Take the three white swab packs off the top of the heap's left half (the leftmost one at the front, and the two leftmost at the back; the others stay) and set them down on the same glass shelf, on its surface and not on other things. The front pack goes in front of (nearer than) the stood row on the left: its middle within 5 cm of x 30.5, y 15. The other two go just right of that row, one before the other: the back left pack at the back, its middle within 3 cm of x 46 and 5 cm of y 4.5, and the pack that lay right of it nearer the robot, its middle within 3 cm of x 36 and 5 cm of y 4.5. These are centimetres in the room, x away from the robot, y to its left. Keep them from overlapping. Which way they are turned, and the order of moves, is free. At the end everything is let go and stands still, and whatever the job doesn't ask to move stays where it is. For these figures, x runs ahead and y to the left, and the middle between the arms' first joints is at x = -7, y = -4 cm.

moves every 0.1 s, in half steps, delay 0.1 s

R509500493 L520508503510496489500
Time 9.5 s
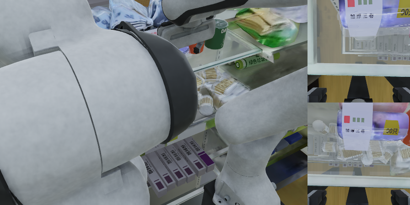C540 R526624455502600500586498552079e584546354 L428626397503600495587500549079e484545297

R517498487499496497500 L541516504518492479500
R528498482498492495500 L569528508526490469500
R537500475495488492500 L591538507530492464500
R539500476496490492500 L584536503526494469500
R544500478495488490500 L590538503524496468500
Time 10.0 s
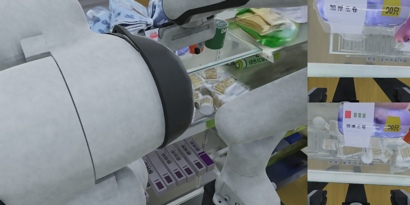C540 R527624453504600498584498554078e585546353 L437630400518598507583481553078e482546295

R550502480495484490500 L593536506524496468500
R551502478493484489500 L594536511522498468500
R552504479491482488500 L596538516520498467500
R554504479492480487500 L598540518517498464500
R554504479492478487500 L596540522516498463500
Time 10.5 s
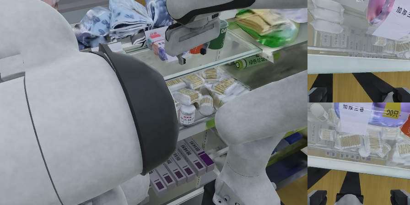C540 R533624450510599494578496562078e586547351 L453636404536591518575460552078e477547291

R556504480490478486500 L596540522512498462500
R559504479488476485500 L596544524508498460500
R556504480488478485500 L589544526503498463500
R558504481488476485500 L587548523499498461500e454470568
R560504481486474484500 L589548519495498460500e458468581
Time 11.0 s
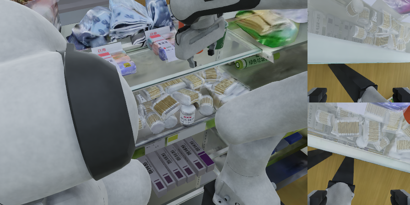C540 R540624448519598489570494571078e587547351 L468640408555580525563441550078e469546292

R557502483488474487500 L579546516493498466500
R560502481486474486500 L581546510490496464500
R562502482486472486500 L586542508488492464500
R557502483488474487500 L578536507489492466500
R559504483486472486500 L582536504486492467500
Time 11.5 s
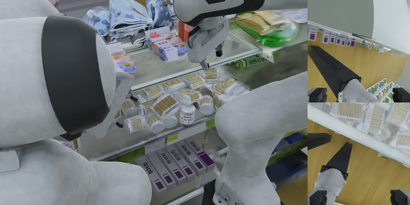C540 R549624446530594484556496583078e588548351 L486646410573564524544429556078e464541304

R562506482484470486500 L587536502485490465500
R557506483486474486500 L577534500486490469500
R559506483484472486500 L582536498482488468500
R564506483482470485500 L586536497480486467500
R557506484485474488500 L573530497482488472500
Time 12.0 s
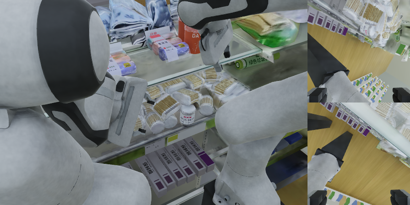C540 R557625445539590481543500590078e588548351 L499650410582552525527428564078e462539313

R561508484483470488500 L578532496480484472500
R567508484479466486500 L582534498477478468500
R576510485476460485500 L584532498477474470500
R579512486475458487500 L580536495478474473500
R581514489474458489500 L555530494444466467500
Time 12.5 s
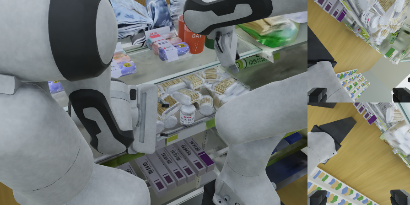C540 R567626444551584479524509597078e589548351 L512653410587539532502434575078e463538323

R583516489472458488500 L532522494409456458500
R583516489472458490500 L514514497380450450500
R584518492472458490500e536520483 L508506501369444446500
R583520494471456492500e537522481 L508504501363442444500
R582522496470456494500 L508504501359440443500
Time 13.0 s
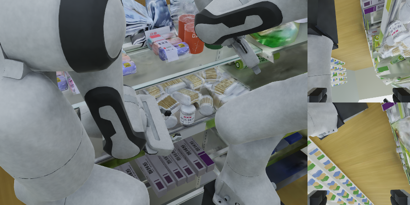C540 R583628445563575480498527596078e592549351 L517656409587536534464499593078e465538328

R579526499472456496500 L508504501357440442500
R578528503471456498500 L508504501355438441500
R578532507471456498500 L508504501353438441500
R579538512472454501500 L508504503352436440500
R577542515472456501500 L506506502349436441500
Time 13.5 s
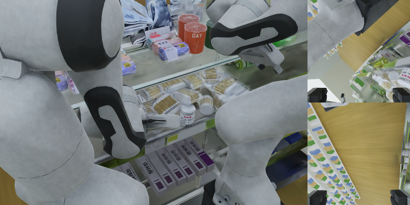C540 R598632447570569483475546585078e595550351 L517656409587536534452577542078e464538328

R579544516470456500500 L506506502347436440500
R578548520468456499500 L506506502345436440500
R577552523467456498500 L506506502343434439500
R573556527465458496500 L501518509376444442500
R572560530464458493500 L496528518411452446500
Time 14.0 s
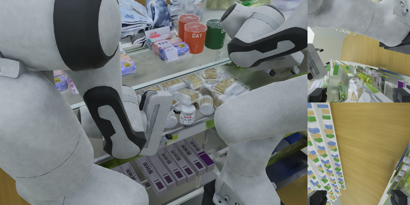C540 R610638451573567490456558568078e597551351 L517656409587535534479590462078e464538330

R571564532464460489500 L491546531444458450500
R571568534462460488500 L485568541465462455500
R566568535461462484500 L482584555474462461500
R564564536461464484500 L479592571476462466500
R550550531469472485500 L482580566483472477500
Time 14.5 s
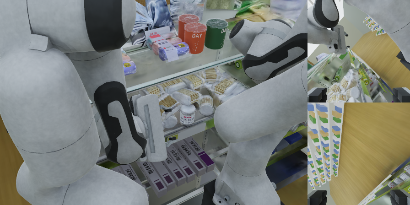C540 R622649456578563497444571542078e595546361 L515660414586520547519573434078e468540343

R542546530472472483500 L479572575485474477500
R535544527473472482500 L476564585485474476500
R531544526474472484500 L473554586488474474500
R524546522474472484500 L472552590486474474500e513560605
R523546519475472482500 L471550592486476474500e505562598
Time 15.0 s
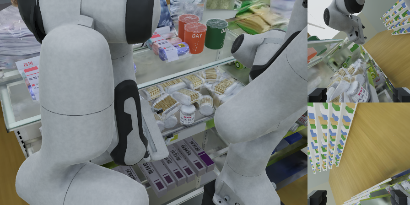C540 R628657459583556501445580522078e588541377 L512670426580512559540563434078e475548364

R519546518476472483500 L474548590487478472500
R514536514480478484500 L480538572489482477500
R510532512484482486500 L486534563489486479500
R505528510486484486500 L488530555490490481500
R504526508490486488500 L490522552490490481500
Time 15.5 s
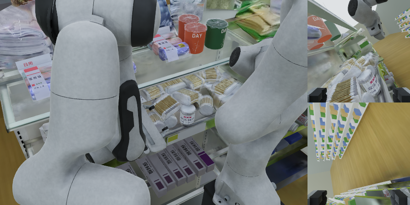C540 R629663461586550506450587503078e582540390 L506676440574507567555552434078e476556377

R502524507491488488500 L489520547491492484500
R502522505493488491500 L489518541492492487500
R502518507495490492500 L492516533494492487500
R502516507496492492500 L494516530496492488500
R502516507496492492500 L495516526495492490500
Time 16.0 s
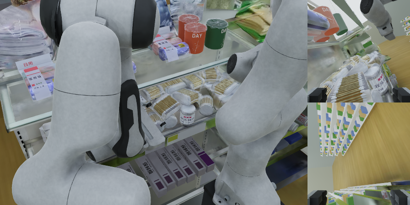C540 R629665461588547508453588496078e579540396 L504677446573505569559547434078e475559380

R502516507498492493500 L495516526495494490500
R502516507498492493500 L495516526495494490500
R502514507498492495500 L496514522495494490500
R502512507499494496500 L498514516496494492500
R502510507499494496500 L500512513498494493500
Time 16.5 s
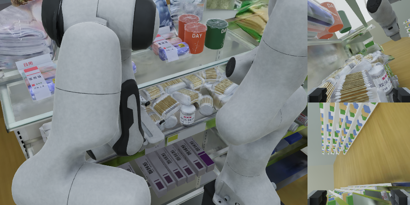C540 R629667461589545509455589493078e577540399 L503678450572505570561543434078e475560382

R504508508 L501510509498496493500
R501508509 L501510509498496493500
R502506507 L499510508498496493500
R502506505 L500510506499496496500
R503504503 L501508504
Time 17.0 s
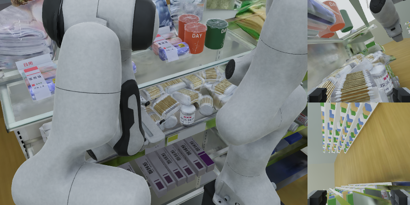C540 R629668461589544511457590492078e575540401 L503679450571504571563541435078e475561383

L499504502
hold
hold
L500496500
L500496500
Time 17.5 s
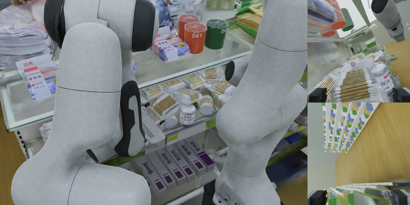C540 R629668462590543511458590492078e574541403 L503680451570503571564541435078e475562384

L500496500
L501496498
L501496498
L501496498
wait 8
R499500497
R499500496
R499500496
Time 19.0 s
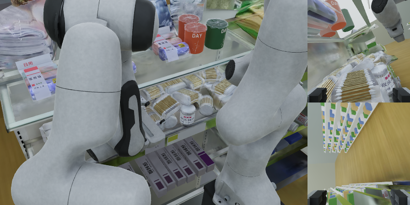C540 R629668462589544511457590492078e574540402 L503680451570503571564541435078e475562384

R499500496
hold
hold
hold
hold
hold
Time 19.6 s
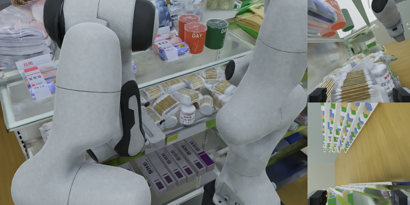C540 R629668462589544511457590492078e574540402 L503680451570503571564541435078e475562384

hold
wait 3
L520498520501500496500
L535498534
L543496541500500494500
L544502548
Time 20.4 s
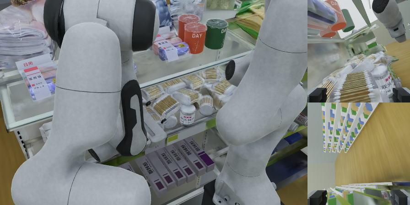C540 R629668461589544511457590492078e575540402 L506679452570502572565541436078e476562384

L538506548
L529512543
L512514538
L498516535
L492516533497502497500
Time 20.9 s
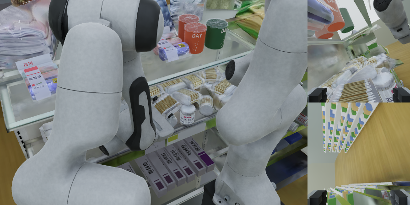C540 R629668461589544511457590492078e575540402 L511677457570501571565541436078e478562383

L488518532497506497500
L488518528497508497500
L489520526496510494500
L491524520490514492500
L491528518485516488500
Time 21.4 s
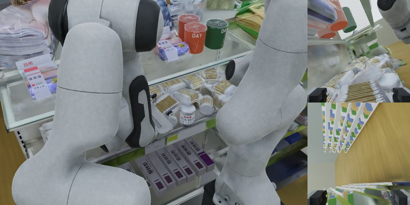C540 R629668461589544511457590492078e575540402 L510676459570501571565539435078e477562384

L489530517481514487500
L489532519479512486500
L487532519476512485500
L487532519473512482500e479526529
L487530519478510486500e480526527
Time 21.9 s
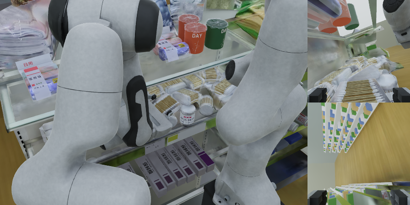C540 R629668461589544511457590492078e575540402 L510677460573503569565528430078e477563384

L489528517486508491500
L495524515492508493500
L500524513495508496500
L500524513495508496500
L500524513497508497500
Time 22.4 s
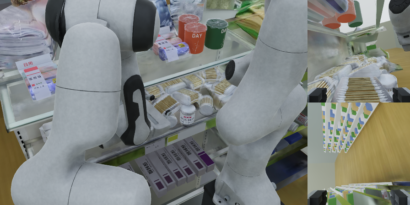C540 R629668462589543511457590492078e575540402 L509678460573505568566521428078e476563385

L497522514497506497500
L496516511
L498514506
L500506500
L503496497
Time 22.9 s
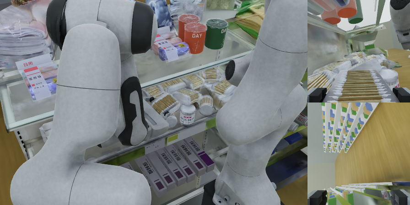C540 R629668462589543511457590492078e575540402 L508683462575506566564518425078e474566388

L503488497
L501486496
L499488496
L499488496
L499490496
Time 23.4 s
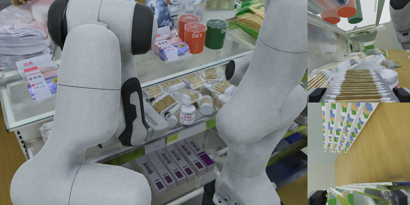C540 R629668462589543511457590492078e575540402 L508682462575505566564518425078e475567388

L499490496
L499492496
L498494493
L498498493
L498500493
L498500493
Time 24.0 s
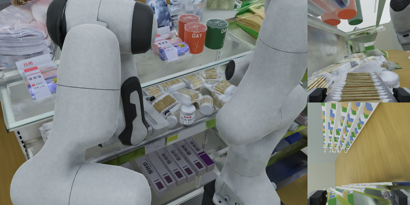C540 R629668462589543511457590492078e575540402 L508681462575504566564518425078e474566388

L499502497
hold
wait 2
L499504502
L499508504499500504500
L499506504
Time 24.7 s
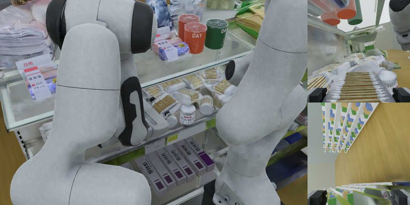C540 R629668462589543511457590492078e575540402 L508681462575505566564518425078e474566387

L499506502
L501502503499502502495
L503502503500502500495
L503502503500502500493
L503502503500502500493
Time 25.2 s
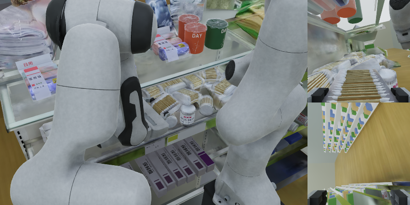C540 R629668462589543511457590492078e575540402 L508682461575506566564518425072e474566387

L503500503500502500493
L503500503500500500493
L502500505500500500495
L502500505500500500495
L502500505500500500506
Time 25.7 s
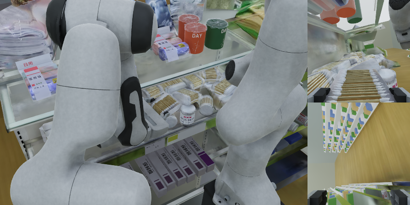C540 R629668462589543511457590492078e575540402 L508682461575506565564518425070e475566387

L501502504
L501502504
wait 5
R497516503494498494500 L496490499506500494500
R494530504487494489500 L493478495510500489500
R483542507477488481500 L479466482514500484500
R476550506469484474500 L463460467518500481500
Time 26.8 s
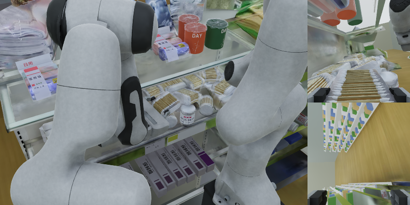C540 R628669462590542512459590488078e571541405 L508679463576502565564519425070e474566387

R463546508464480466500 L441466445508492473500
R452536508462476463500 L427472427497486467500
R443522511465472462500 L420478416485482465500
R437510509468472465500 L420478409479480465500
R447504504474478471500 L435476421480484472500
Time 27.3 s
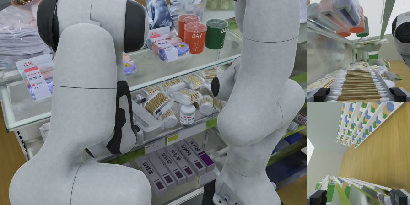C540 R619674462594529520480591464078e559545416 L497677454570492571571504430070e469565387

R445500499477478475500 L436472424479484475500e447460459
R439498497478478477500 L436468424478484477500e447454451
R439498497480478478500 L436468424478484479500
R431500496480476478500 L433468420477486481500
R427500497482474479500 L432472418476488485500
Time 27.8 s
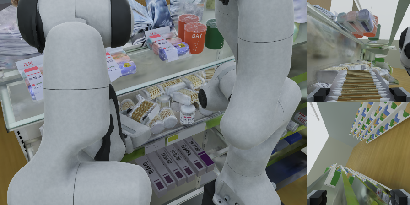C540 R609673463593521531496588452078e553546417 L486677444563494577576486437070e462562384

R425502496482474479500 L428474417472490488500
R425504496482474481500 L424476417475492493500
R425506496483474481500 L424478417478494496500
R425508496483474481500 L424478417482496498500e449454424
R444508497488480485500 L447480436488496498500e457464438
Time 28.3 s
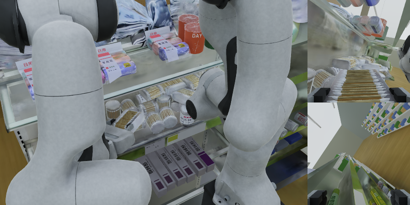C540 R595672463588516545514582444078e547547414 L473676432560505580577472443070e456556376

R444510495488480485500 L446482438493498502500
R443512494488478485500 L444486437496500505500
R434512493486476484500 L438492431495504507500
R447512494488480487500 L450490444
R446514491490480488500 L448492443502502507500
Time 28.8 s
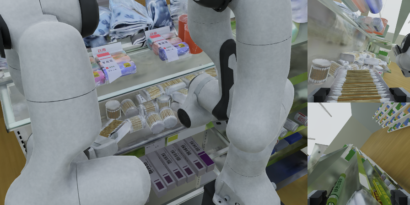C540 R582672463579515559529576442078e542547411 L459677420561513578577470444070e448553370

R444514490490478486500 L446496442505506508500
R436516489488474485500 L438500437506508513500
R448516490490480486500 L447500453509506512500e459500477
R448516490490478486500 L441506457512508513500
R446516491491476484500 L437514458514514516500
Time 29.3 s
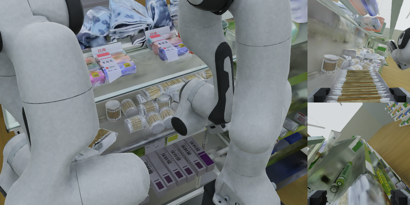C540 R572673463571515569540571443078e539547409 L450678412563516576577473442070e443553367

R439518493492472482500 L430522453515516518500
R433520497492466480500 L421534454517518519500
R432520499493462478500 L418542455520520520500
R440520502494464481500 L431542462520520516500
R436520507495460479500 L430552470520518516500
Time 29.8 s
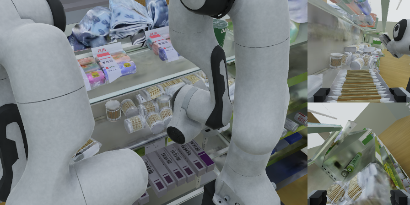C540 R560673462558512581557564449078e535548406 L434681403569520570573489432070e435557367

R431520509494456476500 L432558477518518515500
R446520508495464479500 L448548485515516512500
R440518506496462477500 L454556498509512510500
R434516506496458475500 L456562510504508508500
R421516506498452471500 L471562509502506505500
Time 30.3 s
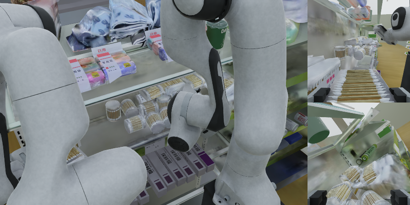C540 R548673464539509592574556463078e531549404 L423690402571525565568497427070e428565373

R415516501496450469500 L485562505506504502500
R412516496498450465500 L499548502506502500514
R411516493498450465500 L506534502507500498509
R410518491498450463500 L504524501496496505507
R410520491500452464500 L498520499485494512500
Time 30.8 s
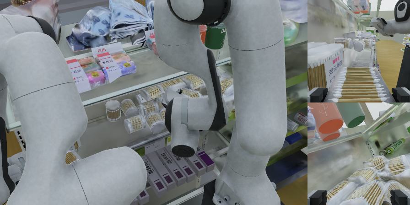C540 R533672464514505599589543485078e528550401 L420697402573528562565497424076e426571378

R410524491501452462500 L496520499478492513500
R412526491501452462500 L499516502477490511500
R413532494502454460500 L502512501488492510500e515482493
R414536497504454461500e445532487 L504514495498494512500e502492494
R416540502504458459500e441536487 L505514491507496511500
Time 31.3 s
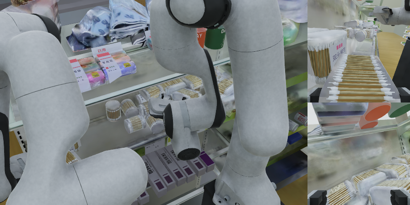C540 R515672463483504598596521516078e526551399 L417701402571541558566493425077e428570378

R417542506505462462500 L506516489511498510500
R440542508505474470500 L509512493512498509500
R447546511503480474500 L503510486511496504500
R453548513503482475500 L498508482508494501500
R455548513501482475500 L495508479508494501500
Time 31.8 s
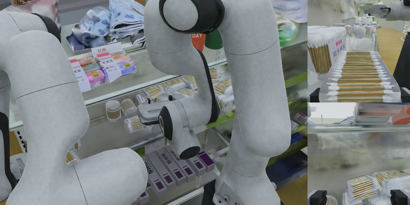C540 R504673463468504595595506532078e523552398 L416702401570543558565497424077e428570378

R465546513499486478500 L497508480508494501500
R471544515500490483500 L495506479508496501500
R476544515499492485500 L496504477506498500500
R476544515499494485500 L496502477507498498500
R476544515499494485500 L496500477507500498500
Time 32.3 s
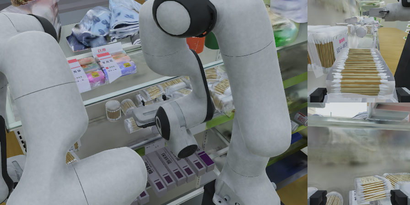C540 R499675464463504593593498537078e520554398 L414702399568543560567498426077e427570377

R476544515498494487500 L496498475507500498500
R477544515498492487500 L496498475508502496500
R480544514498494487500 L497496478508502496500
R485542512498494489500 L502496484510502497500
R490538509495496490500 L504498489510502497500
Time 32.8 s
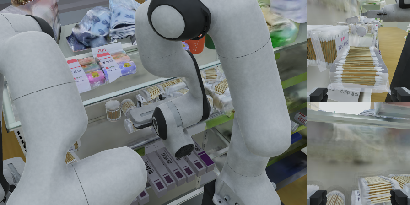C540 R496677465461504592592494539078e518556399 L412702396567544560568498426077e426570376

R494536506495496490500 L507498492510504497500
R494534506496496492500 L507500492508504496500
R494532504496496492500 L507500492508504496500
R494532504496496492500 L505502493508502496500
R496530505496498492500 L504504495
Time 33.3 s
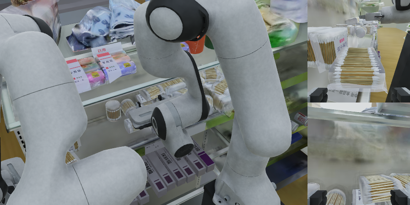C540 R495678466460505592591493540078e516557399 L412701395568542560567499426077e425570376

R499524504 L503506497
R499516504 L504506501
R499508502 L503504503
L502502505
R503496499
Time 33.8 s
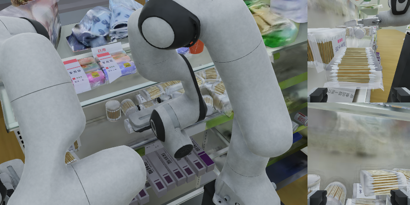C540 R494682467459507591591490541078e513560398 L412702395568540561567500425077e424571376

R503494497
R503494497
R503494497
R503494497
R503494497
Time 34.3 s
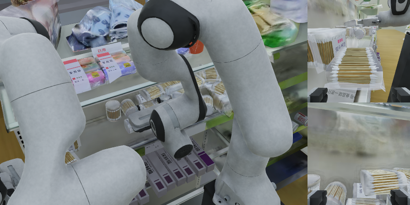C540 R494682467460507591591490541078e513560398 L412702395568540561566500425077e424571376

R503494497
R503494497
R503494497
R503494497
R503494499
R503496499
hold
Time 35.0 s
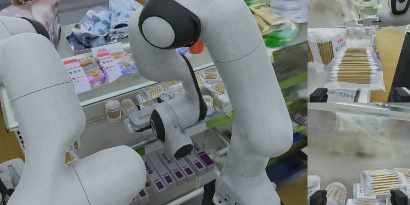C540 R495682466460507591591491541078e513560398 L412702395568540561566500425077e424571376

hold
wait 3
R491508520499500497500
R482516538497500497500
R479516539
R475516546
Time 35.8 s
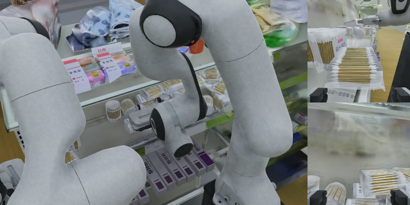C540 R494682468460509591591492540078e514559399 L412702395568540561567500425077e424571376

R473516545
R473518539
R474518535
R476520530
R479522529499496496500
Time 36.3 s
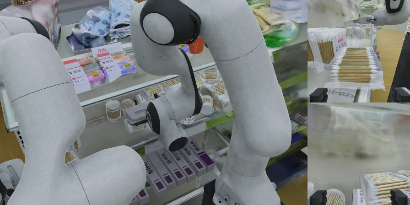C540 R491681473461509592592493540078e514559400 L412702395568540561567500426077e424571376

R481522523499496496500
R484522520501496496500
R484522514502496494500
R480522510502496494500
R476522506502496494500
